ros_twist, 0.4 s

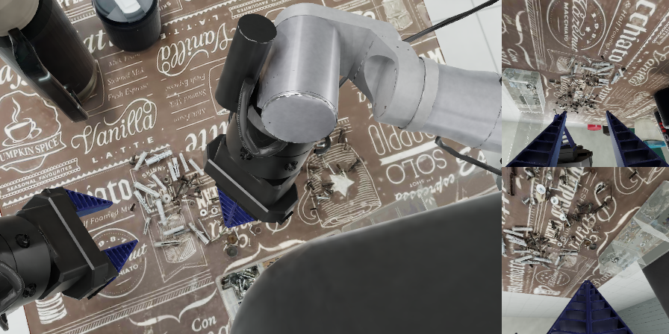R 232 35 98, -27 30 -91, -84 -54 6, 2. L 258 169 136, 15 -45 -88, 94 33 -1, 55. Camera 142 35 896, 18 -5 -98, -27 -96 0

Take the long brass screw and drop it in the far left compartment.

right_twist: {linear: {x: -0.093, y: 0.002, z: -0.030}, angular: {x: -0.03, y: 0.07, z: 0.33}}
right_gripper: {position: 0.000}
left_twist: {linear: {x: -0.008, y: 0.040, z: 0.004}, angular: {x: 0.01, y: 0.00, z: 0.01}}
left_gripper: {position: 0.060}
